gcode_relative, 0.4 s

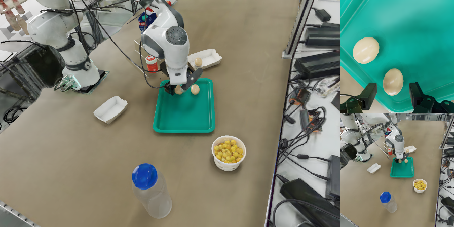R 528 63 44, -21 29 -94, -32 -92 -21, 58. Camera 880 -597 728, -35 55 -76, 90 41 -12

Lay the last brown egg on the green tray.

G91 G1 X7.6 Y13.2 Z43.5 A-2.7 B0.7 C-4.5 S64.4
